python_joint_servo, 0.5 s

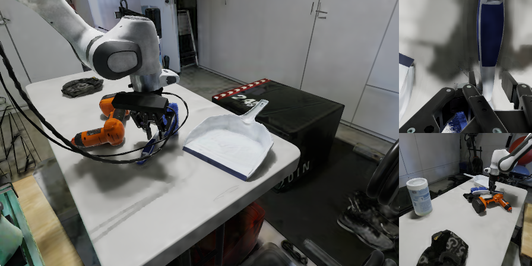R joints 3 3 -6 -142 2 146 -38, 475 -24 24, 1 0 -100, -54 84 0, 38. Camera 151 -583 450, 57 61 -55, 73 -69 -2
arm.servo_j([0.049, 0.051, -0.097, -2.481, 0.040, 2.555, -0.669])
arm.gripper.move(0.038)

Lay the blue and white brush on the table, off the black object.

arm.servo_j([0.049, 0.051, -0.096, -2.480, 0.040, 2.554, -0.669])
arm.gripper.move(0.000)
